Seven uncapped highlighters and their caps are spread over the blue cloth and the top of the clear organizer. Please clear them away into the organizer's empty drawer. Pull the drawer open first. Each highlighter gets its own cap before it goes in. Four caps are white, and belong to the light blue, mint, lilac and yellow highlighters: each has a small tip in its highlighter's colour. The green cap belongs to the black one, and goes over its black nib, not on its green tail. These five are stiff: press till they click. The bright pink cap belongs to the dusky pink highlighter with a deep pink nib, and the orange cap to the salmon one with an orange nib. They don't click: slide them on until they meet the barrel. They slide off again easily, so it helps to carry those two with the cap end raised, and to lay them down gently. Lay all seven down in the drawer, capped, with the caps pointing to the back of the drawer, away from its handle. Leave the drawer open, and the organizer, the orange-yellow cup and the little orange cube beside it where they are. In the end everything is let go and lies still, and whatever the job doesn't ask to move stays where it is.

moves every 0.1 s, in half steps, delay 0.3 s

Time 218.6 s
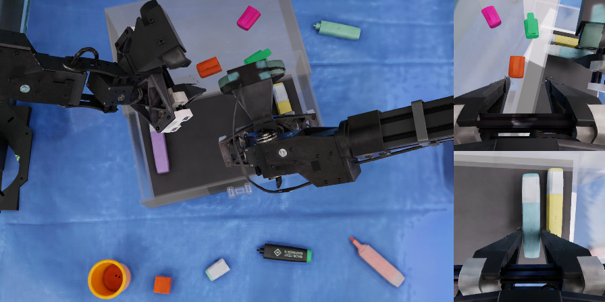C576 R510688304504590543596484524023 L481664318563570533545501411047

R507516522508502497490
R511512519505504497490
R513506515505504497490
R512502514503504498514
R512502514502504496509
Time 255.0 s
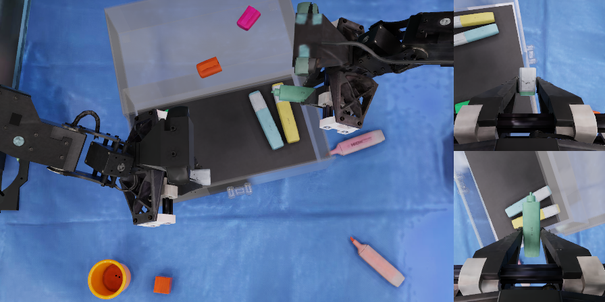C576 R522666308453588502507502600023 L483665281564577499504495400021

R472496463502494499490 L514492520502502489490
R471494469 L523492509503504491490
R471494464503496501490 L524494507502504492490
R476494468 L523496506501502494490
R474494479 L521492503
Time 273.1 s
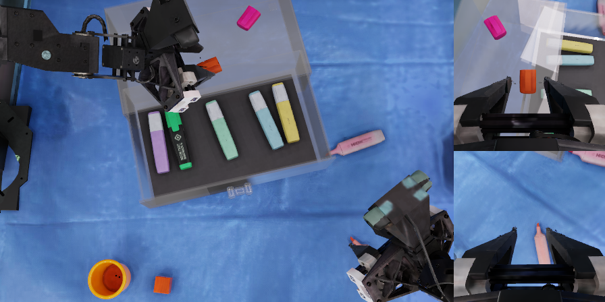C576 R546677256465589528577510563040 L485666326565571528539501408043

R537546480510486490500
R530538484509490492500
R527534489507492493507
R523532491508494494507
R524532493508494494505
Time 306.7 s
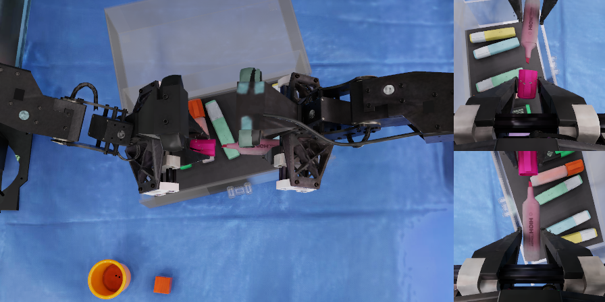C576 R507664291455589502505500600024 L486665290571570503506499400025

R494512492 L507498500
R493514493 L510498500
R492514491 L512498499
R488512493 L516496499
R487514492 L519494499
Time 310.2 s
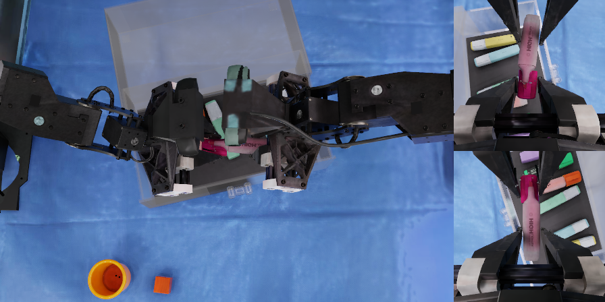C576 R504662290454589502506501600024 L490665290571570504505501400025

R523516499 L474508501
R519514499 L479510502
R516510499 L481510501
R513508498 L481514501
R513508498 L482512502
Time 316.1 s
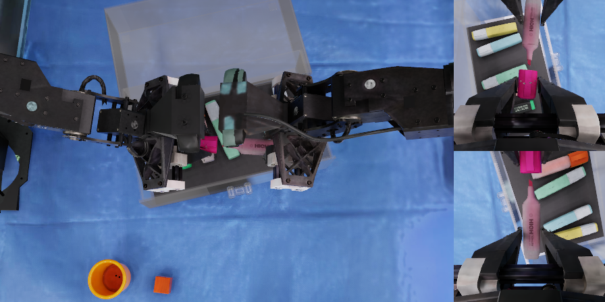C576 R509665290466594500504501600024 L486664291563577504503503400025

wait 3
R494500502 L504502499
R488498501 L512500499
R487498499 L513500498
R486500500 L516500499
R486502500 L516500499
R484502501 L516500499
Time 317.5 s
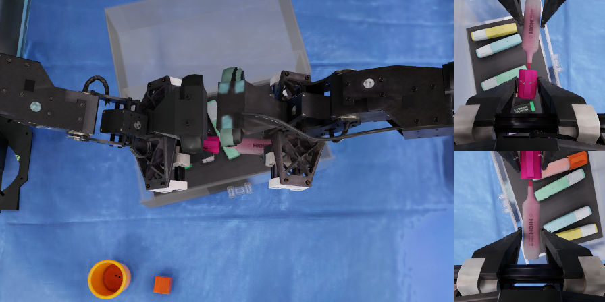C576 R507664291466594500504501600024 L487665291563578504503503400025

R488500501 L512496499
R490500500 L513494498
R491498501 L513490498
R491496501 L513490498
R490494500 L513488498
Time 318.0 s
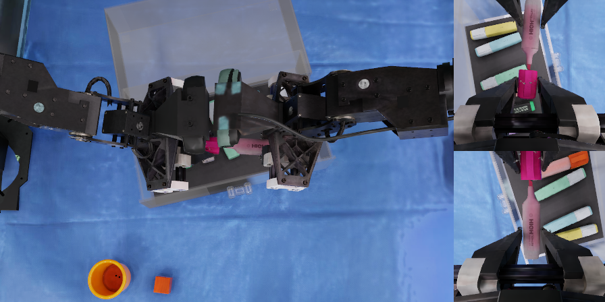C576 R507665291467594500504501600024 L487666291562578504503503400025

R493496500 L513490498
R491494501 L513490498
R491494501 L513488498
R490494500 L513488498
R497496499 L506494498501500497490
R503498501501500502490 L502502499500500500490
R503496501 L504496499501500497490
R500494500501500504490 L509488499
R500494500 L509486499499500496490
R506496498 L502486499
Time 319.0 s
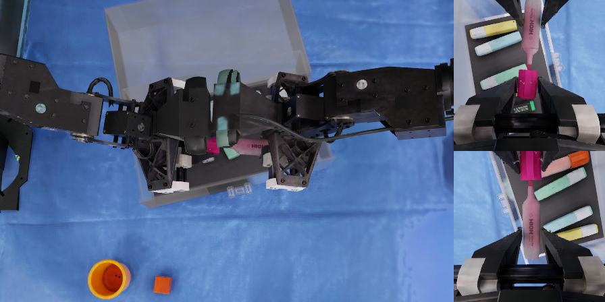C576 R507665291467595500504501600024 L487666291562579504503503400025

R512496499 L497486499
R519496499 L492486498
R519498499 L490488500
R518502498 L487496499
R514502500 L488504501
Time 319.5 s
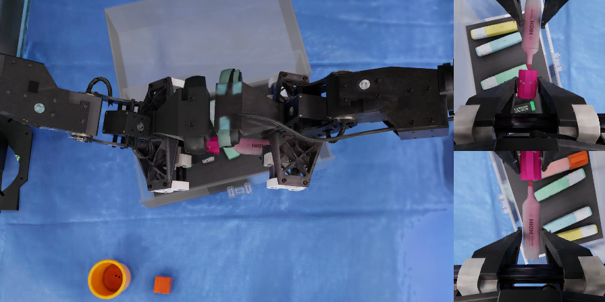C576 R507665291465594500504501600024 L487664291563578504503503400025

R513502498 L490506500
R513502501 L490506500
R513502498 L490506500
R509502499 L490506500
R506500501 L493504500
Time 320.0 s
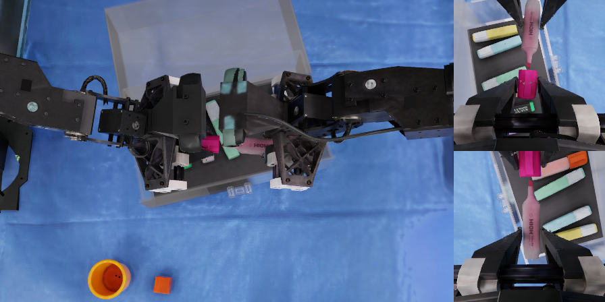C576 R508665291465594500504501600024 L487663291564577504503503400025

R504502499 L496502501
hold
hold
hold
hold
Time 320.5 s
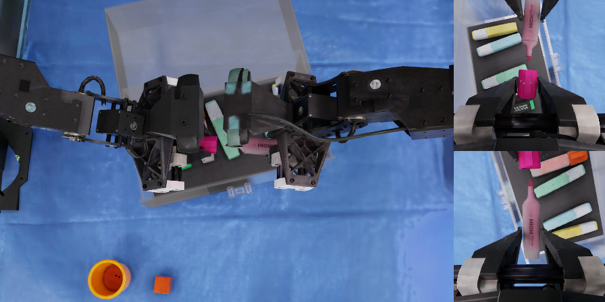C576 R510665291465594500504501600024 L486664291563577504503503400025

hold
R496498501499500498490 L506500501
R490498500499500496490 L510500500501500504490
R486498500 L513500501
R483498500 L514500500
R481500501 L517500500
R484500501 L517500500
R486500500 L516500499
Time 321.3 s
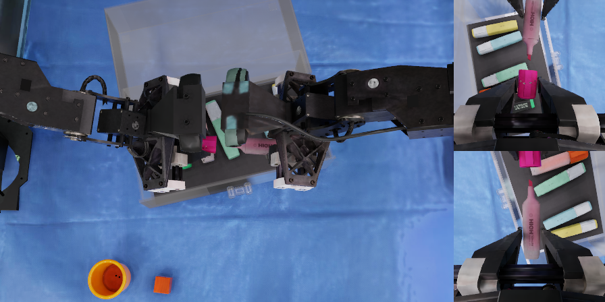C576 R509664291467594500504501600024 L486664291562579504504503400025

R488502501 L513500501
R488502501 L509500499
R491502501 L509500499
R491502501 L510500500
R493502500 L509498499
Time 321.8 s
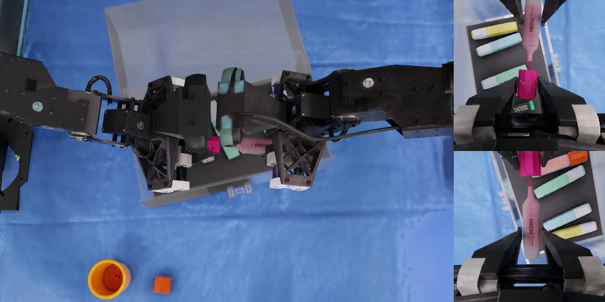C576 R508664291467595500504501600024 L487664291561579504504503400025

R494500502 L506498501
R497500499
hold
hold
hold
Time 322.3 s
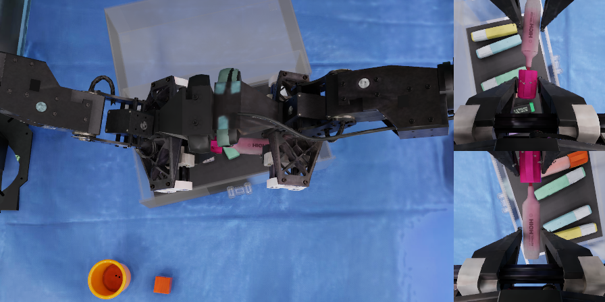C576 R508665291468595500504501600024 L488664291561579504503503400025

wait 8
R503500501 L498500501
R510502500 L496500501
R509500499 L494500499
R506500498 L497500499
R504500499
R512500499 L491498501
R517500500 L484500501
R523502499 L479498502
R521498498 L482500502
R516498499 L487498499
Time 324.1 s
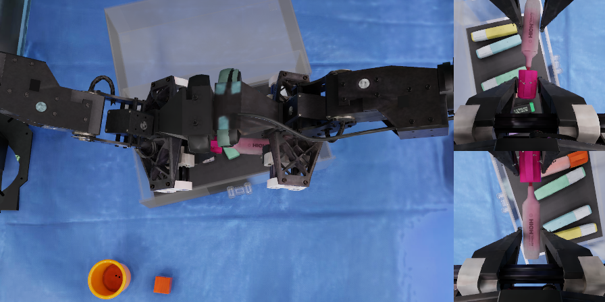C576 R508665291468595500504501600024 L488664291561579504503503400025

R512498499 L490500500
R509498499 L493500500
R509498499 L493502500
R509500499 L494500502
R507498500 L496500501
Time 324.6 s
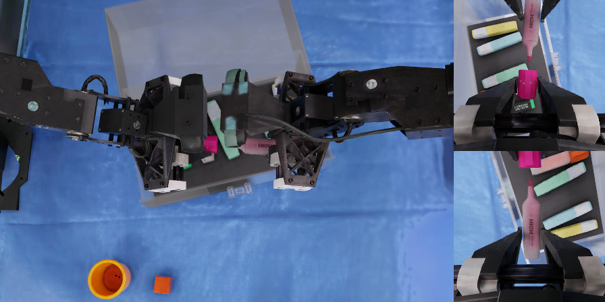C576 R510665291468595500504501600024 L486664291562579504503503400025

R504498499
hold
hold
hold
hold
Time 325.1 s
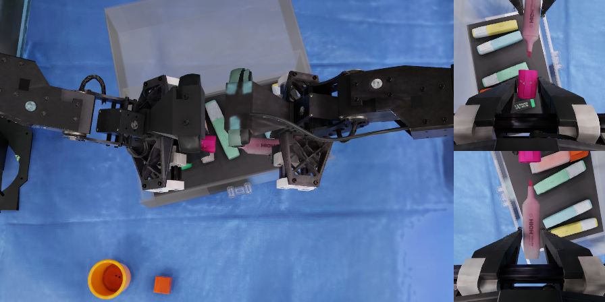C576 R511665291467594500504501600024 L486664291562579504503503400025

R493500500 L506500501501500497490
R488502501499500503490 L512502499
R488502501 L510502500
R487502502 L510504500
R486504500 L512504499
R486504500 L513504501
R484502501 L514500500
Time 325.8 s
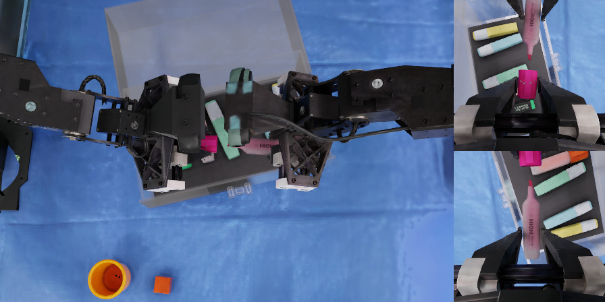C576 R510664290466594500504501600024 L486663291563578504503503400025

R485502503 L514500500
R484500501 L514500500
R487500502 L514498500
R488502501 L513498501
R491504501 L510500500
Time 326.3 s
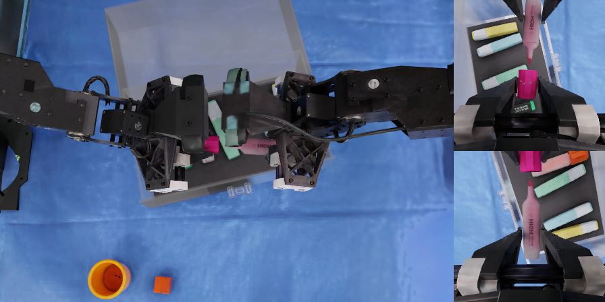C576 R509665290466594500504501600024 L487664291562578504503503400025

R491502501 L509500499
R493500500 L509498499
R494500499 L507498500
L504500499
L501500502
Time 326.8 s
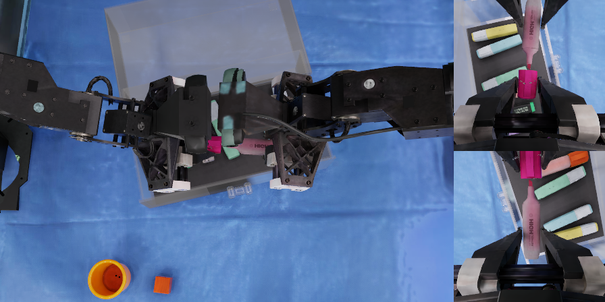C576 R508665290466594500504501600024 L488664291562578504503503400025

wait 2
R496500501 L504500499499500498490
R493500500501500504490 L507502500499500496490
R491502501 L510502500
R491502501500500507490 L510504500501502494490
R491504501500500507490 L508504502501500494490
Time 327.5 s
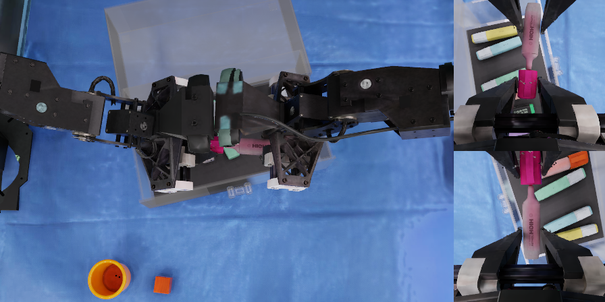C576 R507665290466594500504501600024 L489664291563577504503503400025

R491502501500500507490 L508504502501500494490
R494506502 L506510501499500496490
R494506499501502504490 L506510501
R496504501 L501510502
R496504501 L499508503
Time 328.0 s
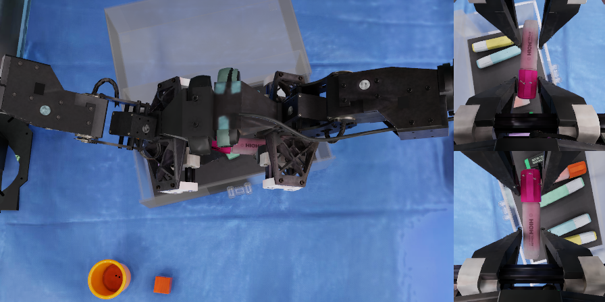C576 R505665291461592500503501600024 L492663290567574504502503400025

R496502501 L498506501
R496500501 L498506501
R496500501 L499504503
R494500502 L500504500
R494500502
R494500502
R494500502 L499506503
R494500502 L499504503
R494500502
R494500502
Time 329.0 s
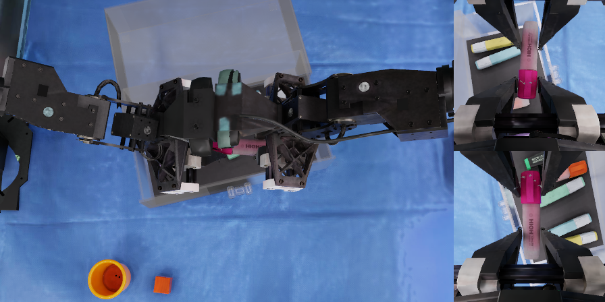C576 R505665290461592500503501600024 L492664290567574504502503400025

R496500501 L499504503
L500502500
R497500499498500501490 L501500502
L501500502500500500524
L501500502500500500524
L501500502502500499520
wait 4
R516500501500502510490 L477494501
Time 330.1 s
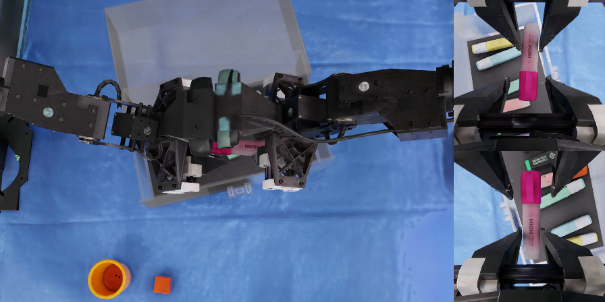C576 R504665290461592500503501600024 L492664290568573504502504400047

R530500501500502522490 L453486503499500498500
R531498503501514519490 L431474501
R523496506501528512490 L422464503
R517500503502520503490 L441476502
R511500498502522499490 L441474502
R504500499502530496490 L432468500501500504500
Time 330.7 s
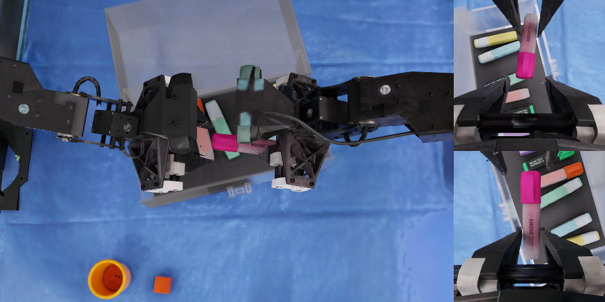C576 R507665292452588504513503599024 L484659291569572504502503400047

R502500499503538498490 L448476502
R496500501506538498490 L471492500
R494500502508538502490 L486508497
R492502503509538503490 L489508498
R492500503509538503490 L490508500
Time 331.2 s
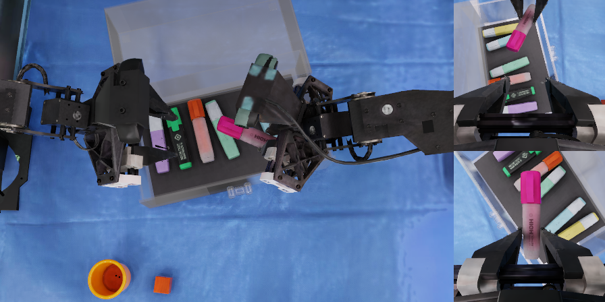C576 R507666293455588516540503591024 L475653291569573504503503400047

R491498504508538504490 L492508498
R493500505506540501490 L494506499
R493500505503540498490 L496504501
R493498505502540496490
R495498503501540494490
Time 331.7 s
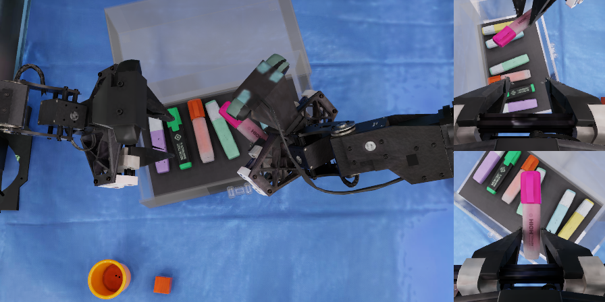C576 R505667295461586533569503573024 L474654291568573504503503400047

R495500503501542494490
R495498503501542494490
R497504502498542494490
R496510501498542494490
R498536501493532493490
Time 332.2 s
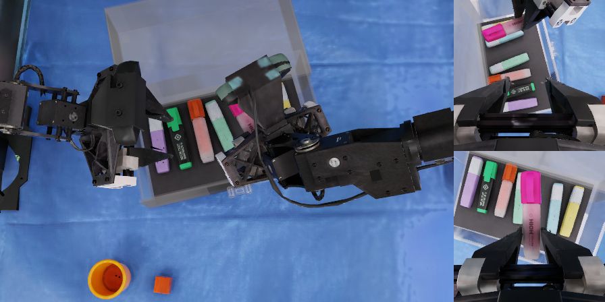C576 R503668296477587543589501545024 L474654291568574504502503400047

R499556503487524492490
R500568507484512494490
R501570516482508495490
R503546515489502498490
R506540523495500496490
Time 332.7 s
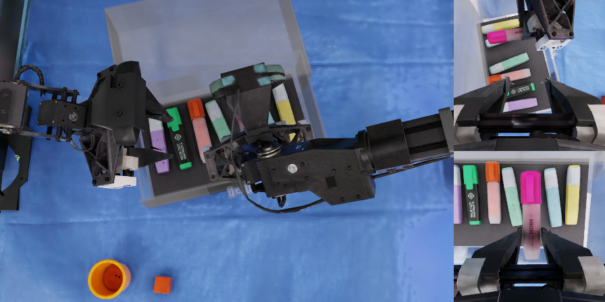C576 R502677296491592539597500524024 L474654291568574504502503400047

R508534529497498495490
R508536533498498494490
R510526529
R511524519499500496490
R512522511
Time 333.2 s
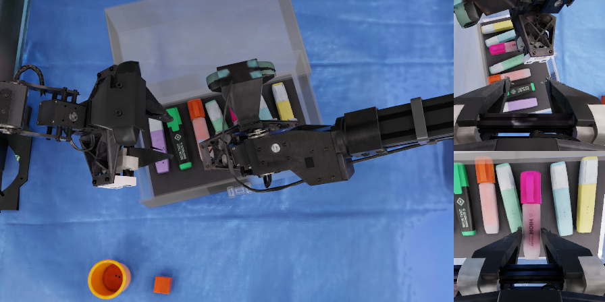C576 R500686300491594532597502522024 L474654291568574504502503400047

R511522509498498494490
R514520510498498494490
R512514511
R512510514
R510506515
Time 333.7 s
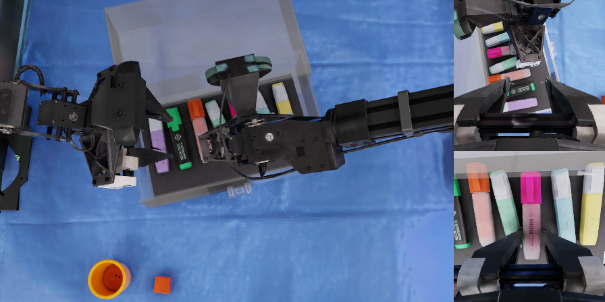C576 R500691302492595530598501522024 L474654291568574504502503400047

R510506518
R510502515
R510500510
R509498506
R509498503
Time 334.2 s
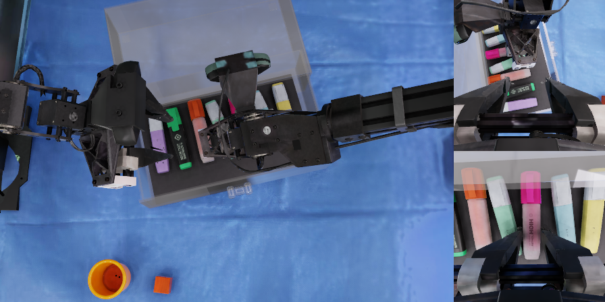C576 R500693304493595530598501522024 L474654291568574504502503400047

R509498503501498497514
R509498503501498497509
R509498503501500497507
R508498504
R504496502
R501496502
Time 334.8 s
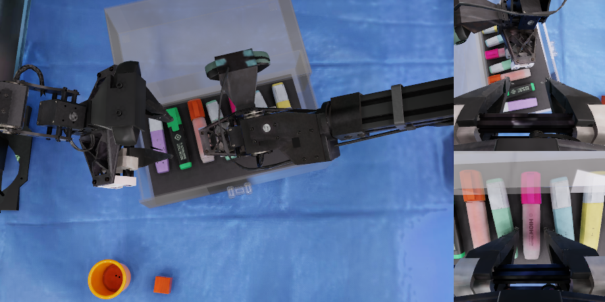C576 R500693305493595530597500522033 L474654291568574504502503400047

R500494500
R500494500
R498496501
R498496501
R497496499
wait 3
R496490498
R493480500
R486458500
R480440499
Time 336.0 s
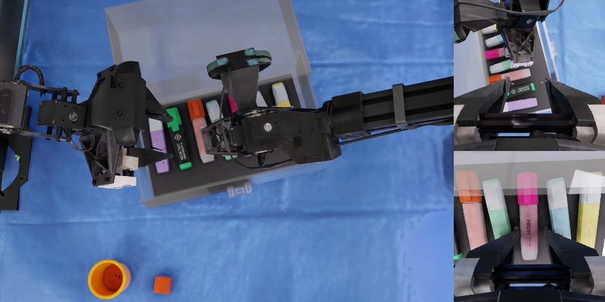C576 R501693305494595530597499522033 L474654291568574504502503400047

R484408494
R490386490
R495376486
R498378482
R497422485
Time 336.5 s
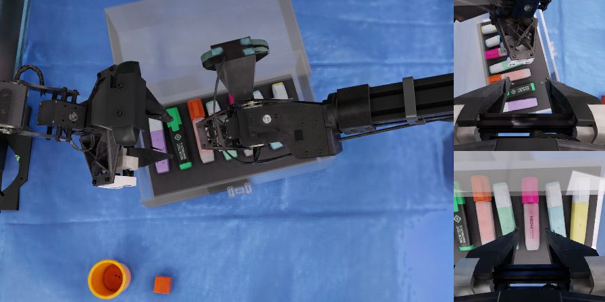C576 R500679305495595530597498522033 L474654291568574504502503400047

R493462486
R491488487
R490494490
R490494490
R489494488
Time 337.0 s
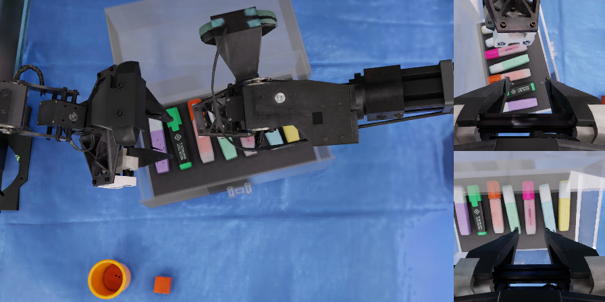C576 R501665305495595530598498521033 L474654291568574504502503400047

R493498490
R495500493
hold
hold
hold
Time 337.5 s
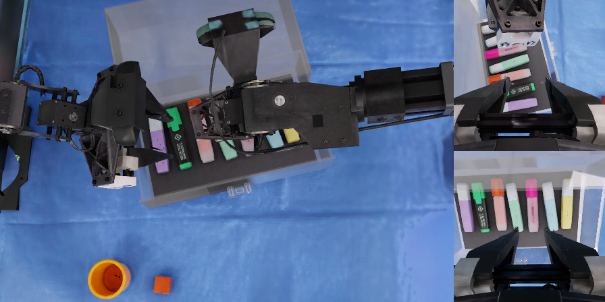C576 R500664303494595530598499522033 L474654291568574504502503400047

hold
hold
hold
hold
hold
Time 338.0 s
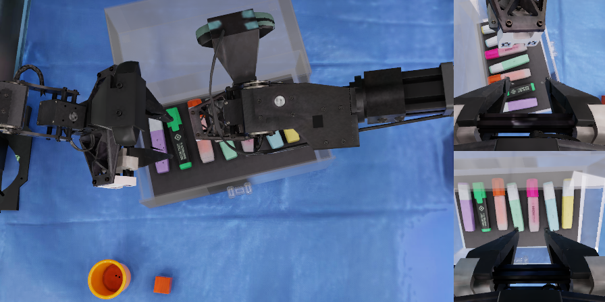C576 R500664303494595530598500522033 L474654291568574504502503400047

hold
hold
hold
hold
hold
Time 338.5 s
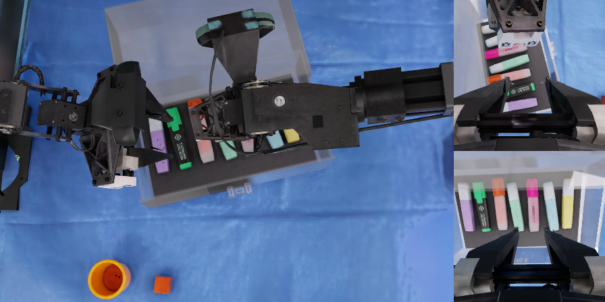C576 R500664303494595530598500522033 L474654291568574504502503400047

hold
hold
hold
hold
hold
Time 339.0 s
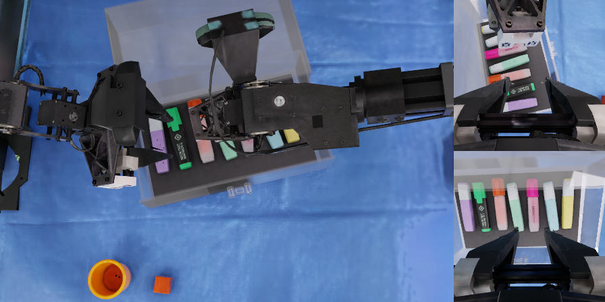C576 R500664303494595530598500522033 L474654291568574504502503400047

done
